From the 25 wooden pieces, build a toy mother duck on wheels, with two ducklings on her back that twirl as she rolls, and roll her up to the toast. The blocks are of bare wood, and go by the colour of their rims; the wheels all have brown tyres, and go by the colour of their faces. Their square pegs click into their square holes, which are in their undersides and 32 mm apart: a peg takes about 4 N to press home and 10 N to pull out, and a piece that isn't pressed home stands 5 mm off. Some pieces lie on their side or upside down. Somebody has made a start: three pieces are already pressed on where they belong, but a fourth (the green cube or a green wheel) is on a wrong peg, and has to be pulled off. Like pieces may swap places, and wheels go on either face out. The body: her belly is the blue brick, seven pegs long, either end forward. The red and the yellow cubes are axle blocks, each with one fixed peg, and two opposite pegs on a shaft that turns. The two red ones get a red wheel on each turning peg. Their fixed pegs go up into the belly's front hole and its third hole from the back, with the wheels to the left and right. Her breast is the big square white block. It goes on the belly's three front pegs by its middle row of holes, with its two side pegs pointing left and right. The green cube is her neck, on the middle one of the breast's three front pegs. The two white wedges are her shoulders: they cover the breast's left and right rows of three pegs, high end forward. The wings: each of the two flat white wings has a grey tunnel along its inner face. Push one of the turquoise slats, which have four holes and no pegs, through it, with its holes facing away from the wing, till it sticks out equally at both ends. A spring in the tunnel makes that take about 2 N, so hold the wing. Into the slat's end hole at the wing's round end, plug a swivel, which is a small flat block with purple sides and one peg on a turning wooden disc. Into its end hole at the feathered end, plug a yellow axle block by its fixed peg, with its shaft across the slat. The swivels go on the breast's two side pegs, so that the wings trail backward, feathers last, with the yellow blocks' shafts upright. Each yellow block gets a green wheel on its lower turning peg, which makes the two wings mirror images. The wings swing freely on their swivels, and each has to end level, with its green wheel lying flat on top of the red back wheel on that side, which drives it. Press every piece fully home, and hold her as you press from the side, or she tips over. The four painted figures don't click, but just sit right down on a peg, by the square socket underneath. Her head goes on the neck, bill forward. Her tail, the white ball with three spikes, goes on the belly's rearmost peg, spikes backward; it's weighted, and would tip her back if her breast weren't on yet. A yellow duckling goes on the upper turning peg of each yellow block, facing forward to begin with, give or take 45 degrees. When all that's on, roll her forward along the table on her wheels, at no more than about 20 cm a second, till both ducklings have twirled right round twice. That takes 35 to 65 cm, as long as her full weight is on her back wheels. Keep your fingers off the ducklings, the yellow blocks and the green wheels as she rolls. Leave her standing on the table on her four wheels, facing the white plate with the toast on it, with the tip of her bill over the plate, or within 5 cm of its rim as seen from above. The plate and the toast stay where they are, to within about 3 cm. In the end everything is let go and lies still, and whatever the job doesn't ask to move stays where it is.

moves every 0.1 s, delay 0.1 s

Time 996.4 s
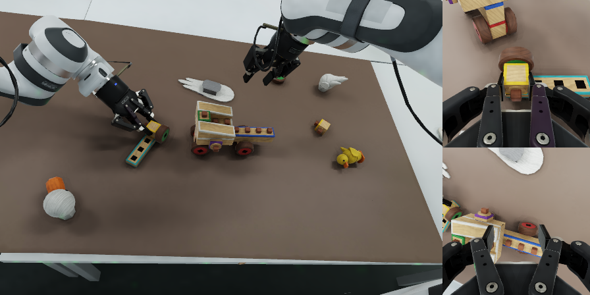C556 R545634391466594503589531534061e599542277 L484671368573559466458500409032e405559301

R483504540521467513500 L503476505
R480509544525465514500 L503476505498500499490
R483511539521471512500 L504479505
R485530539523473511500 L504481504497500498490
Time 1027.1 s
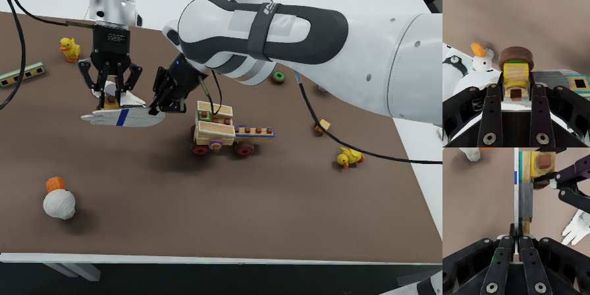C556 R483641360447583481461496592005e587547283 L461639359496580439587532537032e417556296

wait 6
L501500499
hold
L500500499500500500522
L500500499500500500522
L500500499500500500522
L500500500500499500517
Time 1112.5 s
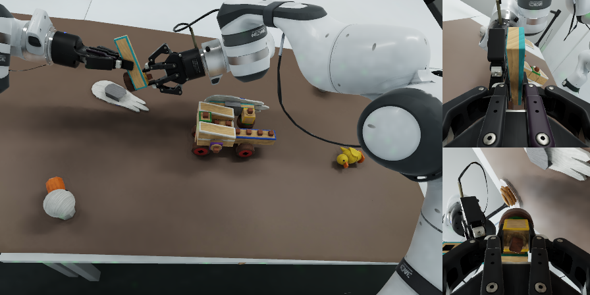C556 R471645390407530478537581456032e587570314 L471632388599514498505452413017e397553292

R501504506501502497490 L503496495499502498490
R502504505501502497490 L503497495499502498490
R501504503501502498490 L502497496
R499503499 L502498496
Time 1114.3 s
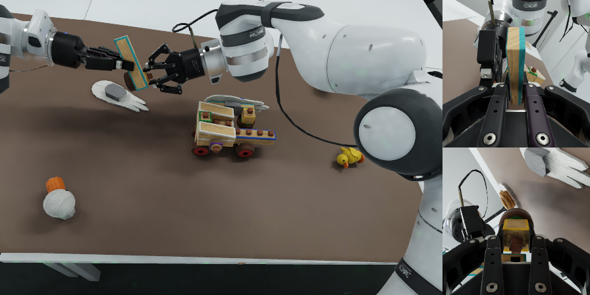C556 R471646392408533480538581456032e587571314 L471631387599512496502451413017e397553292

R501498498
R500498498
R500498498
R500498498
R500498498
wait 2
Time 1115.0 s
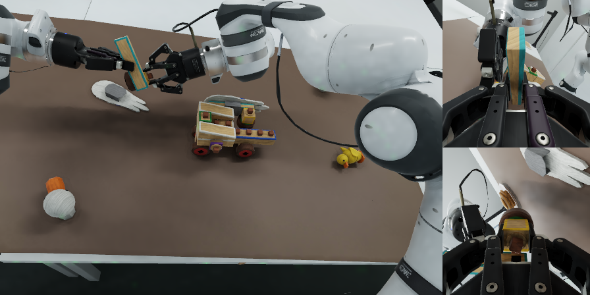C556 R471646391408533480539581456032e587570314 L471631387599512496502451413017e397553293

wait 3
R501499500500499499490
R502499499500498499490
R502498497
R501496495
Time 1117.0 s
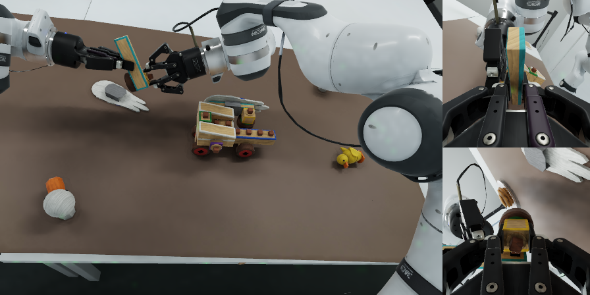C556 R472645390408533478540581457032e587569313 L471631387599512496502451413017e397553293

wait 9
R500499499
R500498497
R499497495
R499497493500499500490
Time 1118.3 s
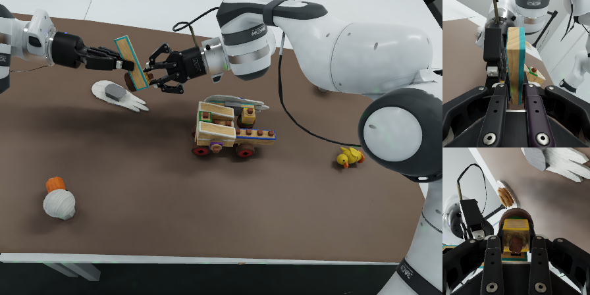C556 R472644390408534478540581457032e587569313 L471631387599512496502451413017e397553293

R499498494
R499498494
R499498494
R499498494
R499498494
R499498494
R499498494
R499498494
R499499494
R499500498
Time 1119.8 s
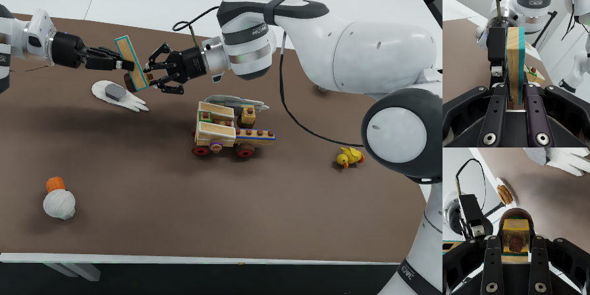C556 R472643388409534477541581457032e587568312 L471631387599512495502451413017e397553293

R499507513
R499507513
R499507513
R499507513
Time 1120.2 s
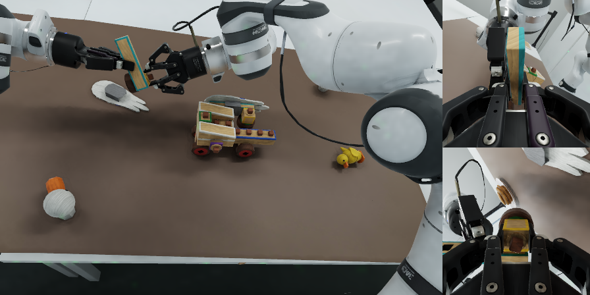C556 R472644388409534476541580457032e587568312 L472631387599512496502451413017e397553293

R499507513
R498507513
R498506512
R499505510
R499504506 L500499498
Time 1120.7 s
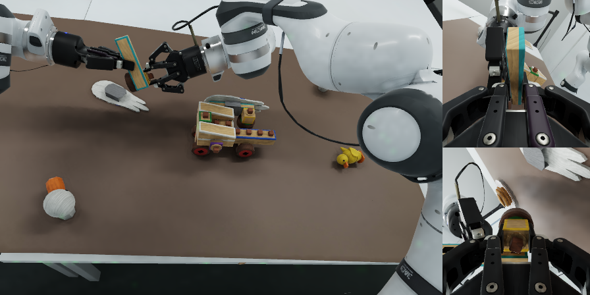C556 R472645391409535477541580457032e587570313 L471632387599513496503451413017e397553293

R498501502 L500499498
R498499499 L500499498
R498498498 L500499498
R499498498 L500499498
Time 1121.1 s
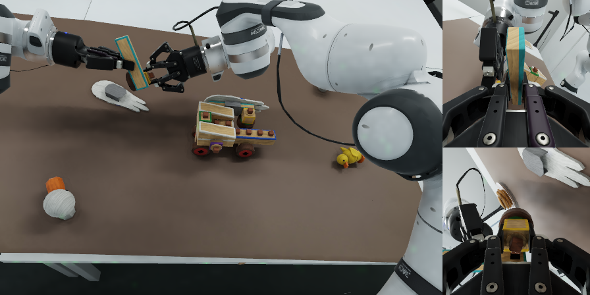C556 R472646392409534477541580457032e587571314 L471632387599513496503451413017e397553293

R500498498 L500499498
R500499498 L500499498
R501499498 L500499498
R501499498 L499499498
R501499498
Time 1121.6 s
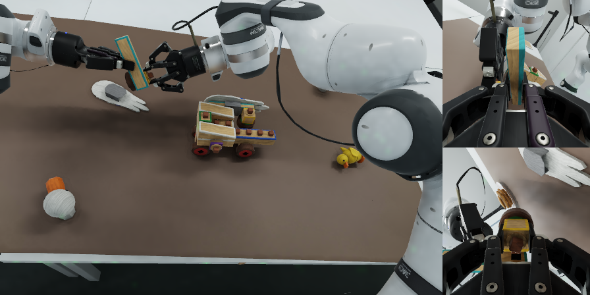C556 R471646392409534477541580457032e586571314 L471631387599513496503451413017e397553293

R501499499
hold
hold
hold
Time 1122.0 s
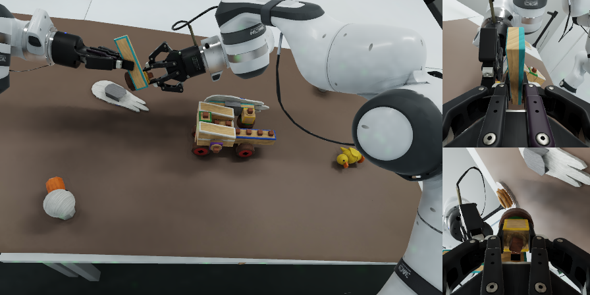C556 R471645392409534477541581457032e587571314 L471631387599512496502451413017e397553293

hold
hold
hold
hold
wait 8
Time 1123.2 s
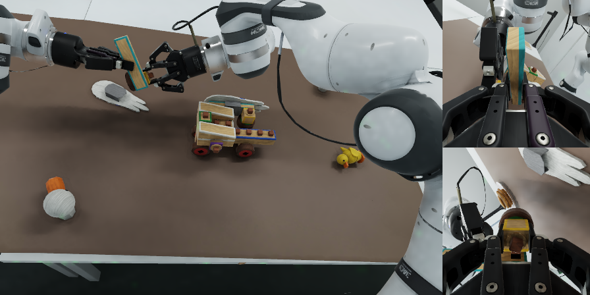C556 R472645391409535477541580457032e587570314 L471631387599512496502451413017e397553293

hold
R499499499
R499498498
R499498497
R499498496
R500498497
R500498498
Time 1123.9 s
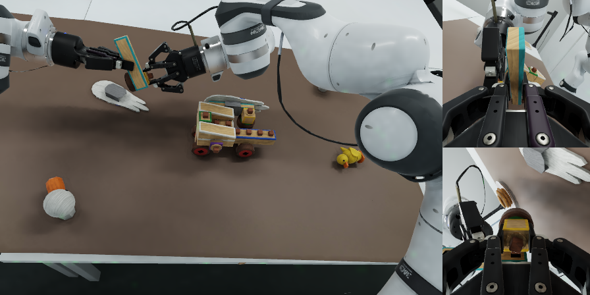C556 R471645390409535477542580457032e587570313 L471631387599512496502451413017e397553293

hold
hold
hold
hold
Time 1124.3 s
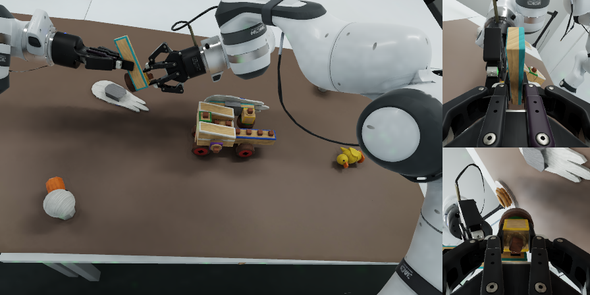C556 R472645390409535477542580457032e587569313 L471631387599512496502451413017e397553293

hold
hold
hold
hold
hold
R499499501
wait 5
R499499498
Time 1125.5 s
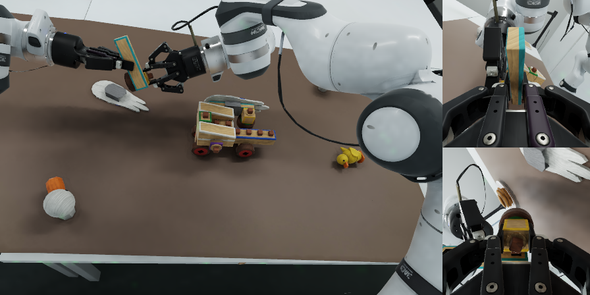C556 R471645390409534477541580457032e587569313 L471631387599512496502451413017e397553293

R499499496
R499498495
R500497493500499500490
R500498494
R500498494
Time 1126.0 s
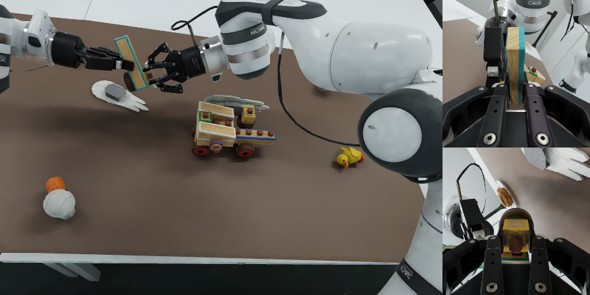C556 R471644389409534477541580457032e587569313 L471631387599512496502451413017e397553293

R500498495
R500498495
R500498495
R500498495
R500498495
R500498495
R499498496
R499499496 L499501502
R499499497 L499501503
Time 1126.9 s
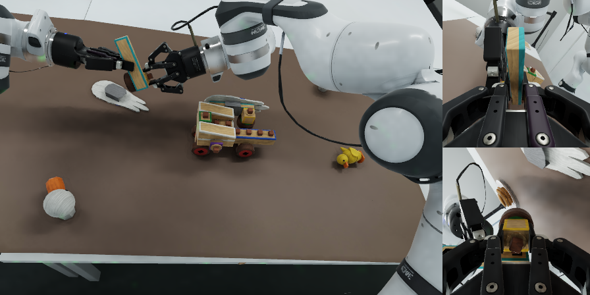C556 R471644389409535477541580457032e587568312 L471631386599512495502451413017e397553292

R499499497 L499501503
R500501500 L499501503
R500502503 L499501503
R500502503 L499501503
R501504506 L499501503
R501505509501500500490 L499501503
R501506509 L499501503
R501506509 L500501503
R501506509
R502506510 L502499499
R502506510 L502499499
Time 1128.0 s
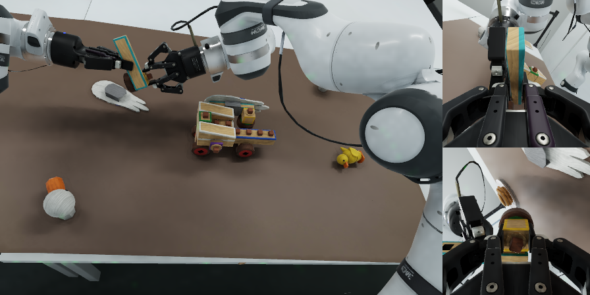C556 R471644389409535477541580457032e587569313 L471631387599513497503451413017e397553292

R502506510 L502499499
R502506509 L502499499
R501506509 L502499499
R500505507
R499504505
R497502501
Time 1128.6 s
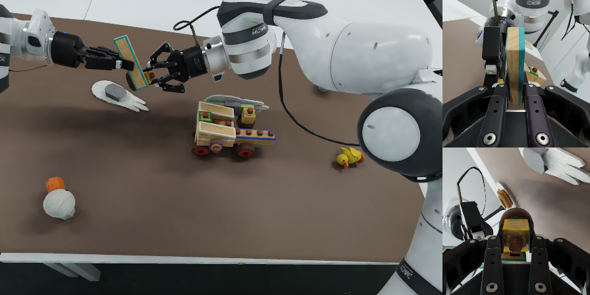C556 R473645392409535479541581457032e587570313 L471631387599513496503451413017e397553292

R497500498
R497499497
R498499496
R498499497
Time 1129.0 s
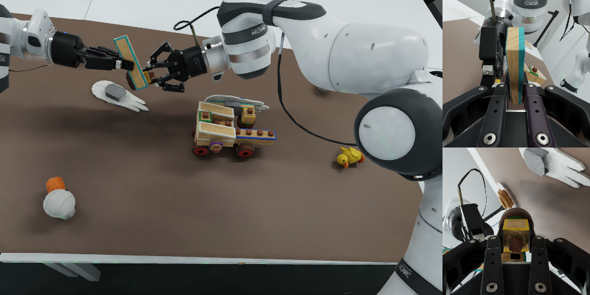C556 R472645392409534478541581457032e587571314 L471631387599513496503451413017e397553292

R499500497
hold
hold
hold
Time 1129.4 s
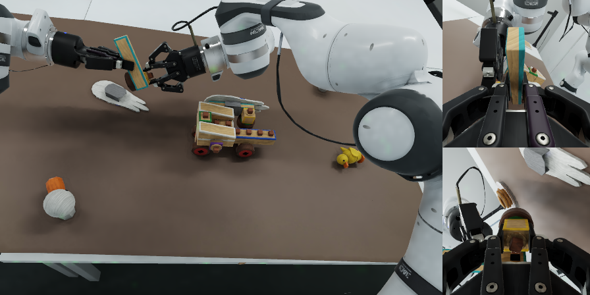C556 R471645391409535477541581458032e587571314 L471631387599512496502451413017e397553292

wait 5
R501499498
R501498497499499499490
R502498496
R502497496
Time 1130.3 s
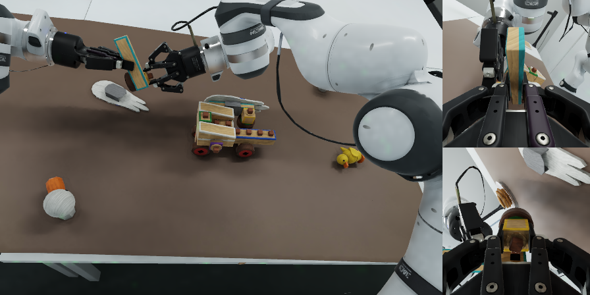C556 R471646391409535477542580457032e587571314 L471631387599512496502451413017e397553293

R502496497
R502496497
R502496497
R502496497
R502497497
R502498497
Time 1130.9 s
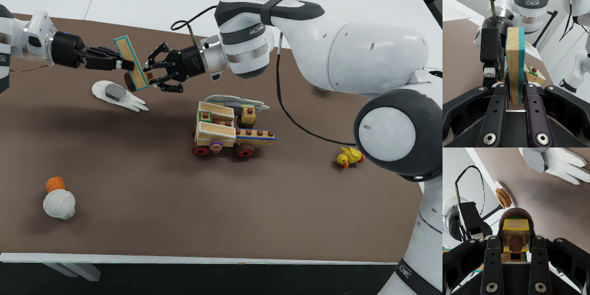C556 R471645391409535477542580457032e587570314 L471631387599512496502451413017e397553293

R502499497
R502501498
R502501498
R502501499
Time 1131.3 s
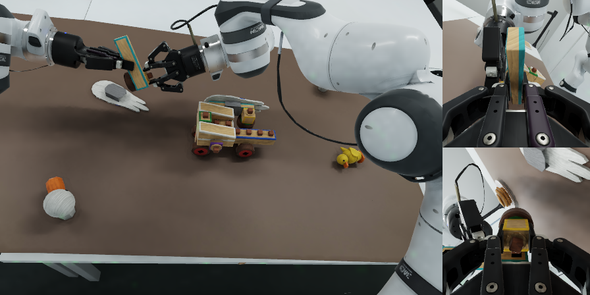C556 R471645390409535476542580457032e587570313 L471631387599512496502451413017e397553293

hold
hold
hold
R500498499
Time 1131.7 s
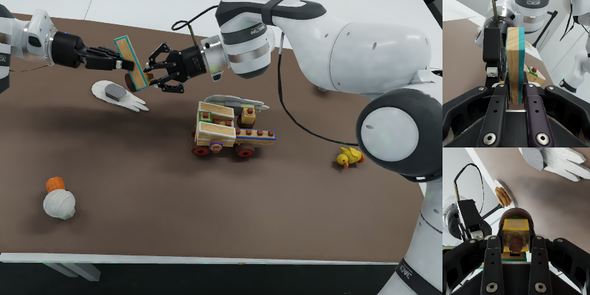C556 R472645390409535476542580457032e587569313 L471631387599512496502451413017e397553293

R500497497
R499497495
R499496494500499501490
R499497495
R498498496
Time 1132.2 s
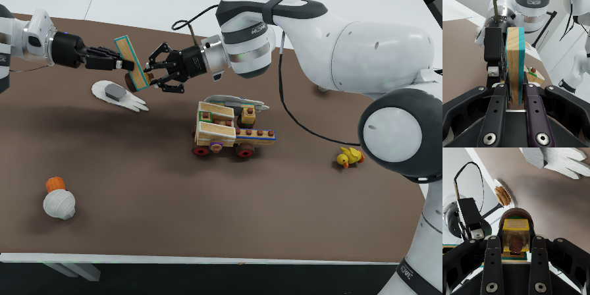C556 R472644389410535476543580457032e587569313 L471631386599512495502451413017e397553293

R498498496 L499501502
R498498496 L499501502
R498498496 L499501502
R498499496 L499501502
R498499496 L499501502
R498500498
hold
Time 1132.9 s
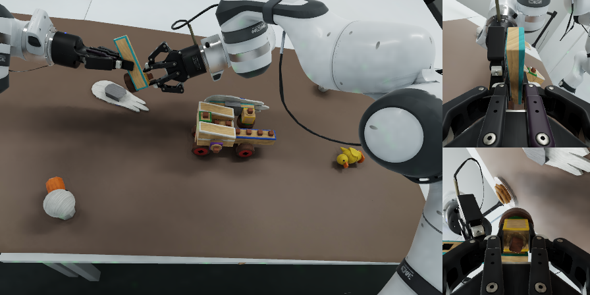C556 R472643388410535475543580458032e587568312 L471631387599512496502451413017e397553293

hold
R500499497
R500497495500501500490
R499494490499500500490 L500503505
R498491485498500501490 L499504508501498501490
R497492486 L498504509
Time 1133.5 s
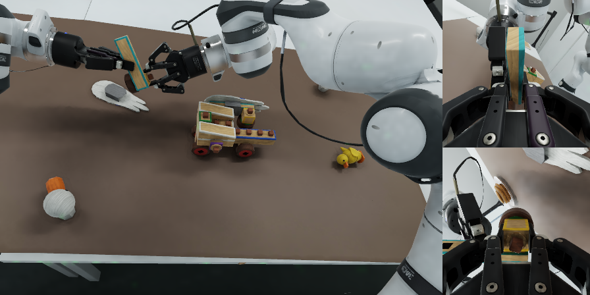C556 R472643387410535475543580457032e588568312 L471631387599512495502451413017e397553293

R497491485497499501490 L498505511
R495489483497498502490 L496507514501497502490
R494488481497498502490 L495508517501496502490
R493487480497498502490 L495508518502496502490
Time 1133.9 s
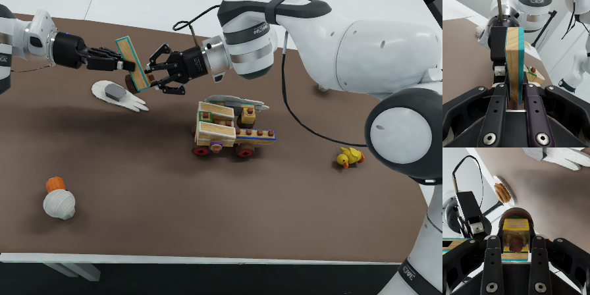C556 R473643386410535475543579456032e588567311 L472631386599512495502451413017e397553293

R493487480495498501490 L494510520502496502490
R492487480494499501490 L493511523502495503490
R492487481493499501490 L492512526502494503490
R492487481494499501490 L492513526502494503490
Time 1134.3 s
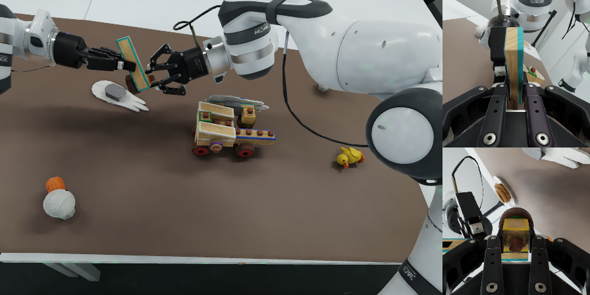C556 R473643386410535475543578454032e588567311 L472631386599512495502451413017e397553293

R492487481493500501490 L492513525502494503490
R491487481492500500490 L492512525502494503490
R491486481495499501490 L492512525503494503490
R491486481499497502490 L492512525503494503490
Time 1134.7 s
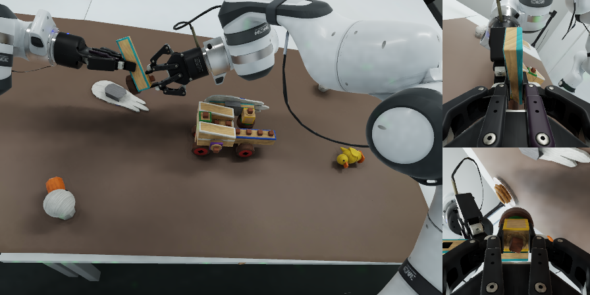C556 R473643386409535476542577452032e588567311 L472631386599512495501451413017e397554293

R491486481499497502490 L492512525503494503490
R491486480499496502490 L492512525503494503490
R491486480498497502490 L492512525503494503490
R491486480498497502490 L492512524503494503490
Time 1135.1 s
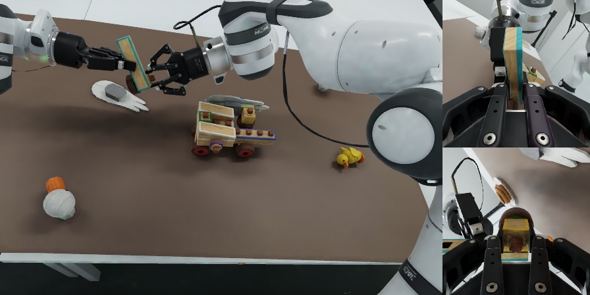C556 R473643386409535476542577452032e588566311 L472631387599512495501451413017e397554293

R491487480498497502490 L492512524503494503490
R491487480498497502490 L492512524503494503490
R491487480498497502490 L492512524503494503490
R491487480498497502490 L492512524503494503490
R491487480498497502490 L492512524503494503490
R491487480498497502490 L492512524503494503490
R491487480498497502490 L492512524503494503490
R491487480498497502490 L492512524503494503490
R491487480498497502490 L492512524503494503490
R493489484498497502490 L493510519502496502490
R494491488499498501490 L495508516501497502490
R496493490 L496506512501497502490
R496493490 L496506512501497501490
R497494492 L497505510501498501490
R498496494499499501490 L497504507
R499497496 L498502504500499500490
R500498498500500500490 L499501502
R500499500 L500500500500500500490
L500500500500500500516
L500500500500500500516
L500500500500500500516
L500500499500501500509
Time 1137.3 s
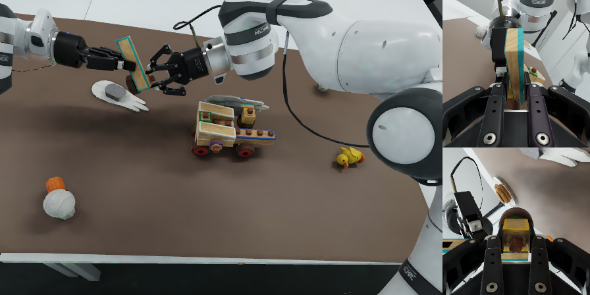C556 R473643385410535475543577452032e588566311 L472631387599513495502451413033e397554293

R500497503 L500500497
R500497504 L500501497
R500497504 L500501497
R500499504 L500501497
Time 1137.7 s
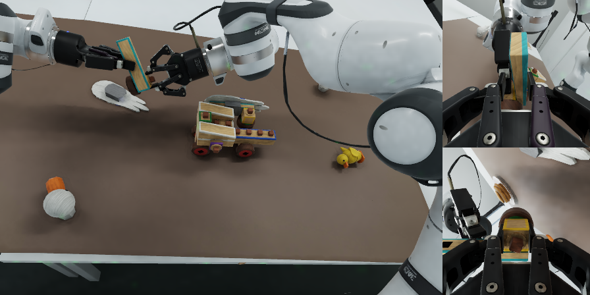C556 R473643385410535475543577452032e588566311 L472631388599513495502451413033e397554293

R500500503 L500500497
R500501503 L500500497
R499501503 L500499497
R499500502 L500499497
